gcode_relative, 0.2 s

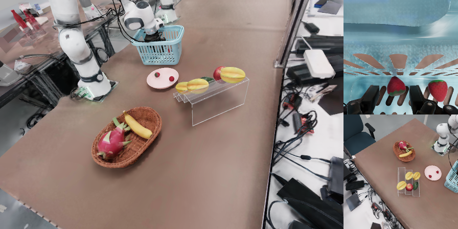R 183 477 31, -7 30 -95, 98 21 0, 49. Camera 880 -591 706, -38 57 -73, 90 41 -15

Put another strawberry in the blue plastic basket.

G91 G1 X1.4 Y-4.5 Z13.7 A-0.1 B0.0 C-1.4 S48.3
